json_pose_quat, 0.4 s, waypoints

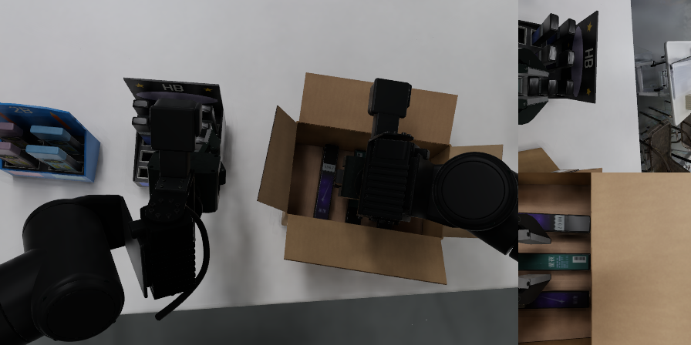R 492 -127 51, 19 -3 -98, -16 -99 -1, 35. L 526 106 154, 71 -5 -71, -7 -100 0, 23. Camera 326 28 803, 24 -1 -97, 0 -100 0
{"right": {"position": [0.492, -0.127, 0.051], "rotation": [0.005, 0.992, -0.081, 0.094], "gripper": 0.035}, "left": {"position": [0.526, 0.106, 0.154], "rotation": [0.013, 0.923, -0.034, 0.382], "gripper": 0.023}}

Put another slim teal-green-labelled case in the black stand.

{"right": {"position": [0.492, -0.129, 0.037], "rotation": [0.001, 0.993, -0.076, 0.095], "gripper": 0.034}, "left": {"position": [0.526, 0.106, 0.142], "rotation": [0.016, 0.923, -0.037, 0.383], "gripper": 0.009}}
